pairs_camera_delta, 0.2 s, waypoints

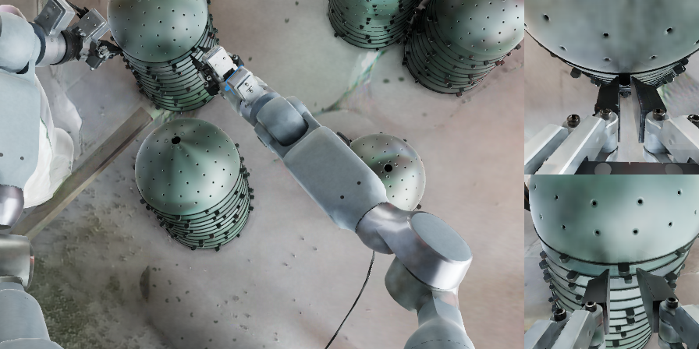R -135 -251 1193, -58 -55 60, 72 -69 6, 24. L -302 -258 1199, 38 -15 91, 69 71 -17, 10. Camera 1332, 0 -25 -97

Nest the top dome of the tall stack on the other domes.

R: position x=-3 y=-2 z=+2 rotation rx=+0.2 ry=+0.2 rz=-0.4 grip=-24 | L: position x=+0 y=+0 z=+0 rotation rx=-0.1 ry=+0.1 rz=+0.1 grip=-10
